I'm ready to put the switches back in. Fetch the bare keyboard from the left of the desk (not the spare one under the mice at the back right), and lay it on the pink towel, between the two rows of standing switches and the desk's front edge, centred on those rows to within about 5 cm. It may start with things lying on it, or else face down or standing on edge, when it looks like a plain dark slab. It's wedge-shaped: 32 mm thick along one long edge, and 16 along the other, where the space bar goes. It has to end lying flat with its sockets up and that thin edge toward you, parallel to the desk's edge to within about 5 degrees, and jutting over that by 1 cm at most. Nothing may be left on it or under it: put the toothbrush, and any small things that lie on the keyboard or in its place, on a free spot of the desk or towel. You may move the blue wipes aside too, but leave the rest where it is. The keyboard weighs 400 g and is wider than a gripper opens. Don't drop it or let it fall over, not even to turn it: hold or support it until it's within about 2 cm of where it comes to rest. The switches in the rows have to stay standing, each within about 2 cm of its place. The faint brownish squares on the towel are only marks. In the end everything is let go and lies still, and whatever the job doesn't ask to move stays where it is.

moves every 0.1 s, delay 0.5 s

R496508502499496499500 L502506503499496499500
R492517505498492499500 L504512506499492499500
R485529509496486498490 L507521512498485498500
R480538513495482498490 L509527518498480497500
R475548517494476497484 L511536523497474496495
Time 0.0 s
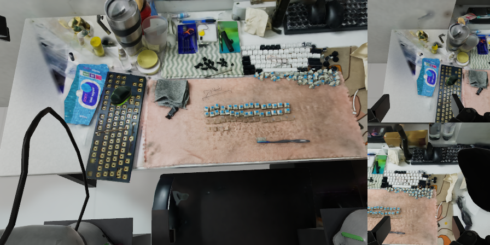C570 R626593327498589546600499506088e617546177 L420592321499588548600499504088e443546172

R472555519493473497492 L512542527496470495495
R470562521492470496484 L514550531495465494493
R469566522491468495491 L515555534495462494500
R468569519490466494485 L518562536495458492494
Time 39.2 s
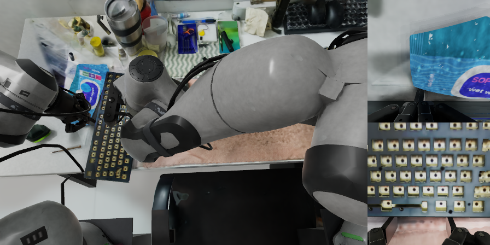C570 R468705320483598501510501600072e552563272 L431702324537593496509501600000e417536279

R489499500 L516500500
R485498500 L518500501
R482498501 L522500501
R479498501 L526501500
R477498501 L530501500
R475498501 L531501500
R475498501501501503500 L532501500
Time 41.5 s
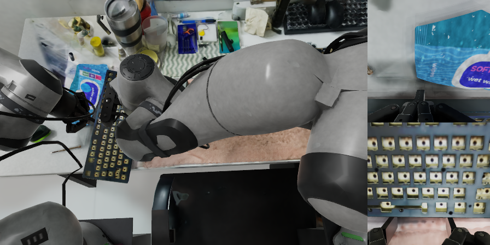C570 R468705320488599500510502599072e551564271 L432698323532595499509499600000e420533276

R471480499502500506500 L535498496498501494500
R471480499502500506500 L535498496498501494500
R469469497502500507500 L536489492497501493500
R467458494503500508500 L539480489497501493500
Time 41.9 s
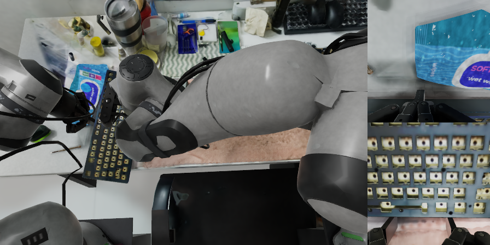C570 R468705319488599500510501599072e551564271 L432698323532595499509499600000e421532275

R467445490503501509500 L543470484496504492500
R468434485504503510500 L548463479495506491500
R468438485503503510500 L548470480495506491500
R470439482504507511500 L553476477494510491500
R473442480504510512500 L558483476493514491500
R476447479504513512500 L562489477492518492500
R478451481505515512500 L564492478492519492500
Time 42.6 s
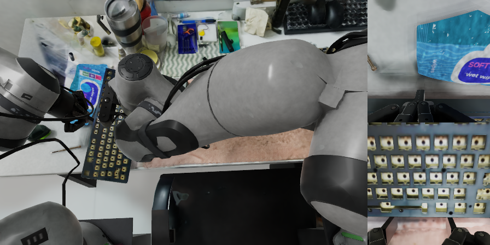C570 R468700319488599501512500599072e552561269 L432692322533595499510498600000e423529270

R479455484505516512500 L565496480493519493500
R479457486505516513500 L566498480493519493500
R478459489505516513500 L566500480493520493500
R477460492505516514500 L564501481492519493500
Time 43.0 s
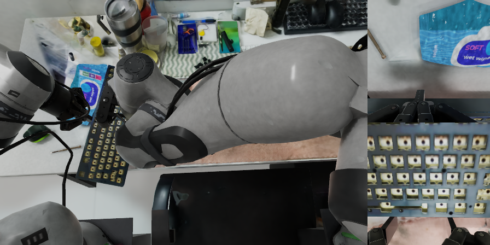C570 R471694313489599502521500598072e554554264 L435686320533594495520498598000e428525264

R472460497505512514500 L558501481492515493500
R470460501505510514500 L555502482492513493500
R469460504505509514500 L553502482492512493500
R468461506505508514500 L553503483492511494500
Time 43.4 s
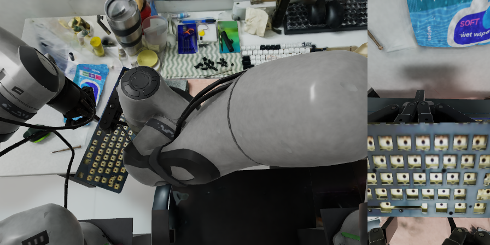C570 R476693306491599506536498593072e556550258 L442685319531594490535498594000e430525263

R468461508505507514500 L552503482492511494500
R467461509505507514500 L551504482492510494500
R467462510505506514500 L551504481492510493500
R467462511505506513500 L550505481492509493500
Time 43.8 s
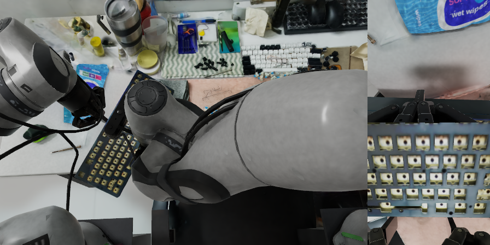C570 R479693303491599507545497589072e556547255 L446684319530594486544499590000e431524263

R465462512505504513500 L547505480492507493500
R463462514505503513500 L544506480492506493500
R461462515505501514500 L542506480491505493500
R460462516505501514500 L541506480491505493500
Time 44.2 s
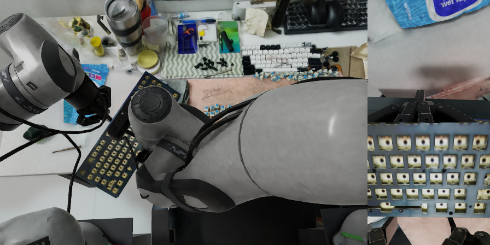C570 R481693301491599508551497586072e557546253 L449684319528595485550499587000e432524263

R460462517505501514500 L541506480491505493500
R460462516505501513500 L541506480491504494500
R460463516505500513500 L541507480491504494500
R460463516505500513500 L541507480491504494500
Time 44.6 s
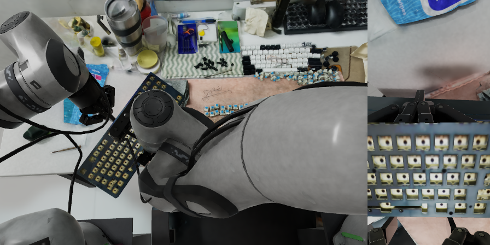C570 R482693300492599509554497584072e557546251 L451683319528595484552499585000e433524263

R460463516505500513500 L541507479491504493500
R460463516505500513500 L541507479491504493500
R460463516505500513500 L541507479491504493500
R460463516505500513500 L541507479492504493500
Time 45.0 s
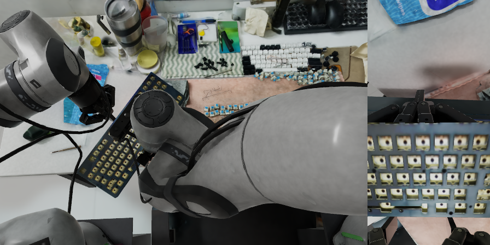C570 R482692300492599509554497584072e557546251 L451683319528595484553499585000e433524263

R466461514504504514500 L545507479491507493500
R472458511504507514500 L549506479491510493500
R480457509504511514500 L555507480491515494500
R487457508504514514500 L559508480491517494500
R492458509504515514500 L562511480491518494500
R496460510504516514500 L563513479491518494500
R500461512504517513500 L563514479491518494500
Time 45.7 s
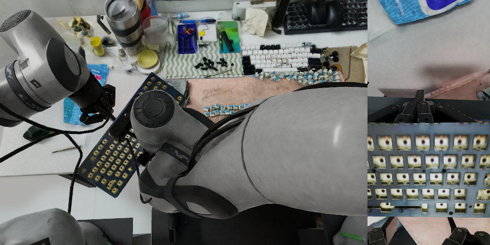C570 R482692300491599509556497583072e558545251 L452683319527595483555499584000e433525263

R503462514504517513500 L562514478490518495500
R504465515504518512500 L564513477490518495500
R506467517504518511500 L565512476490518495500
R509470519504518511500 L567511475490518496500
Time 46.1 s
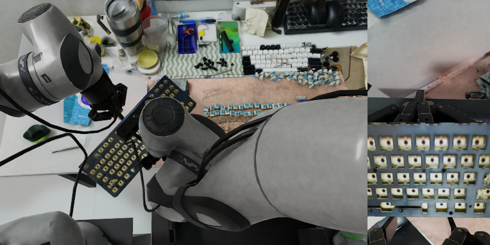C570 R487691296491599510567498574072e560542247 L460683320524595479567499575000e435525265

R511472520504519511500 L567510473490519496500
R514473521504519510500 L569509472491519496500
R515474522504518510500 L568509471490518497500
R508474524504514510500 L556509469490514497500
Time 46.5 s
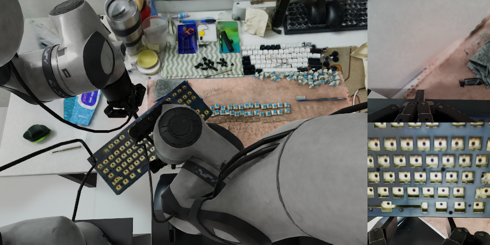C570 R494689293492599512578499563072e563539244 L471684321521595475578500563000e437527269

R506474526504512510500 L551510468490512497500
R503475527504511509500 L546510468490510497500
R502475528505510509500 L543509468490509497500
R500476529505509509500 L540509467490508498500
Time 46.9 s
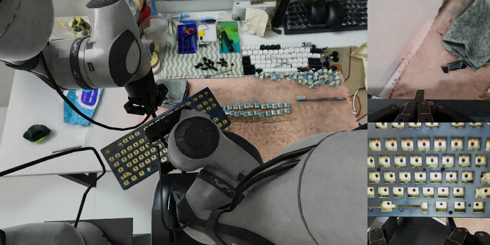C570 R502689290494599514587499549072e566536241 L484684321516595473587499549000e440529273

R497476529505507509500 L535509466489507498500
R495477530504507509500 L532509466489506498500
R495477531504506509500 L531509466490506498500
R495477532504506509500 L531509465490506498500
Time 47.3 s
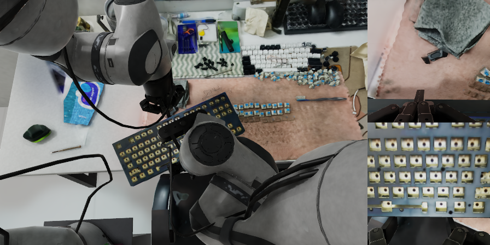C570 R509689288495599514591498541072e568534238 L493684321514595471591499540000e443531276

R495478532504506509500 L531509465490506498500
R496478531504506509500 L531509464490506499500
R494478532505506509500 L529509464490505499500
R492478532505505509500 L526508463489504499500
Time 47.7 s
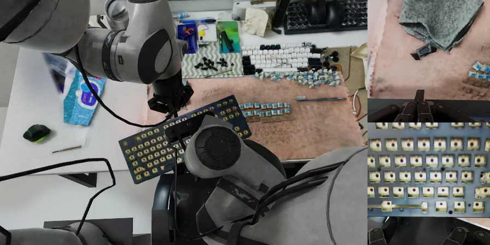C570 R511689288496599515593498537072e569533237 L496684321513595471593499537000e444532277

R490478532505504509500 L523508463489503499500
R488478532505503509500 L520509463489503498500
R488478533505503509500 L520509464490503498500
R488478533505503509500 L520509464490503498500
